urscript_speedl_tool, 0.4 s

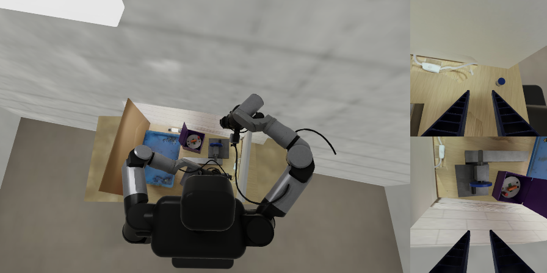R 122 1066 379, -17 99 1, -98 -17 3, 32. L 126 1280 116, 70 71 -9, -4 -8 -100, 37. Camera 1362, 1 95 30, 100 -1 0

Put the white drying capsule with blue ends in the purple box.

speedl(in_tool([0.000, 0.000, 0.000, 0.00, 0.00, 0.00]), a=5) # right
rq_move(177) # right
speedl(in_tool([0.001, 0.056, 0.049, -0.06, 0.11, 0.20]), a=5) # left
rq_move(166) # left
